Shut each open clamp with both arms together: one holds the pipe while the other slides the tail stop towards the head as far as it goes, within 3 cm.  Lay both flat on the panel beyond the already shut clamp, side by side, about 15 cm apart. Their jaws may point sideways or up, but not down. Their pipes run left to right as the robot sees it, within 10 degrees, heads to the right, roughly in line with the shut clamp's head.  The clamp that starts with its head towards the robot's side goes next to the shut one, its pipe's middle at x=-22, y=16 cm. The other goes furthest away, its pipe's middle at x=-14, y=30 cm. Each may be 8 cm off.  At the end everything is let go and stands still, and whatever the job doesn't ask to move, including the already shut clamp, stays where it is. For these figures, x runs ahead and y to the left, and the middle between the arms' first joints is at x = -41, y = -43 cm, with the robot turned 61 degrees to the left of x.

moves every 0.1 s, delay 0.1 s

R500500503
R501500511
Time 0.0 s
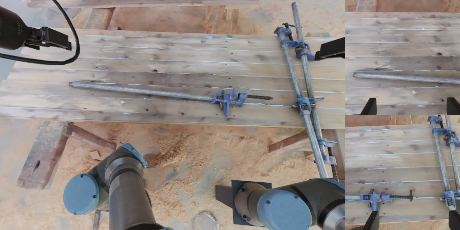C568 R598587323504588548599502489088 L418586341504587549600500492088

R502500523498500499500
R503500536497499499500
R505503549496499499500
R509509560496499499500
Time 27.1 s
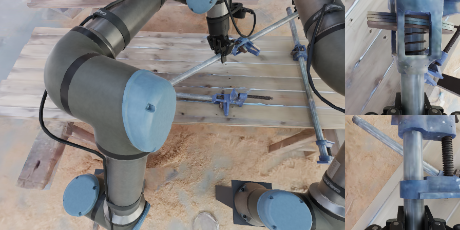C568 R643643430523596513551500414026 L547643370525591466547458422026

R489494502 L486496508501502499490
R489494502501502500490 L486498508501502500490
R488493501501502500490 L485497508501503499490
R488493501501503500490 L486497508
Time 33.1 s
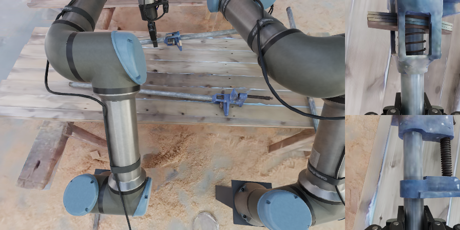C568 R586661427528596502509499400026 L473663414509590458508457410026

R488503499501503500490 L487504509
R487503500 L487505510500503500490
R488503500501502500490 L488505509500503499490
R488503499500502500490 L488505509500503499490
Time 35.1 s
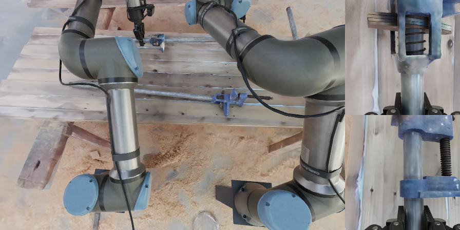C568 R566672424531595497492499400026 L453677429505590457492457410026

R493510500 L494507506
R493509500500502501490 L494506505
R494508500 L495506504500501501490
R494507500501501501490 L495505505
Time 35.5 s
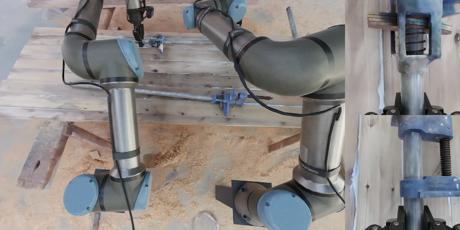C568 R564676423530595496490499400026 L451680431503590456491457410026

R495504501 L496503504501501501490
R497504501 L498502502
R498502501501500501490 L499501501
R498504501 L499499501
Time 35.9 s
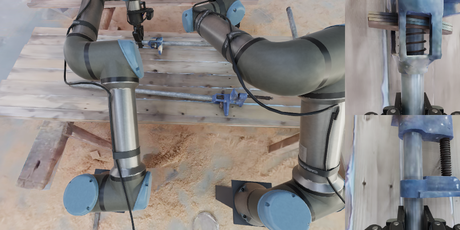C568 R563679423529596497490500400026 L450682432502590457490457410026

R499504501 L500499501501501501490
R499503502500500501490 L500499501
R499503501 L500498501
R499503501 L500497501
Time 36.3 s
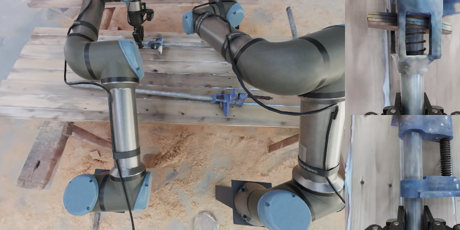C568 R563681423528596496490499401026 L450683432501590457490457410026

R499502502501500501490 L500497501
R499502501 L500497501500500501490
R500501501 L500497501
R500500501 L501497501
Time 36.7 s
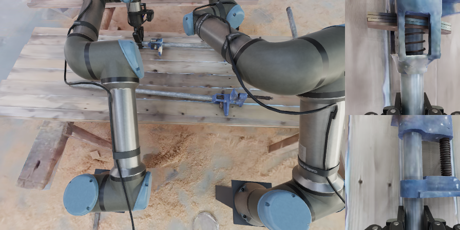C568 R563682423527596497490499401026 L450683432500590457490457410026

R500500502
R500501501 L500500500
R500501501501500501490
R500500501 L500500500
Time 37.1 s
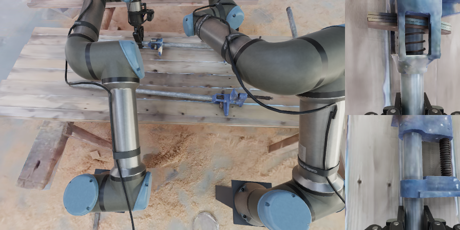C568 R563683423527596497490499401026 L450684432500590456490457410026

R499500502 L500498501501500501490
R499500501 L500498501
R500501501 L500498501
R500502501 L501496502
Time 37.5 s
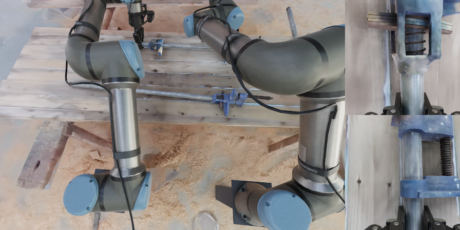C568 R563684423527596497490500401026 L450685432499590456491457410026

R500502501 L501497502
R500503501500500501490 L501497501
R499502500 L500498501
L500498500
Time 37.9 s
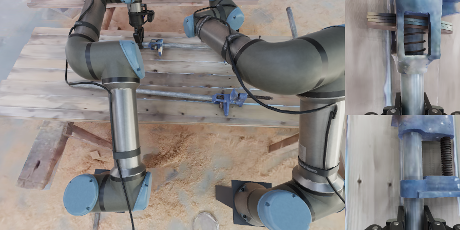C568 R563684423526597497490500401026 L450685432499590457491457410026

L501496501
L501497501
L500495502
L500495502
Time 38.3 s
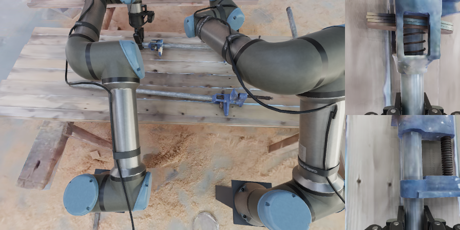C568 R563685423526597497490500401026 L450685432499590457491457410026

L500496501
L501497501
L501497501
L500495501
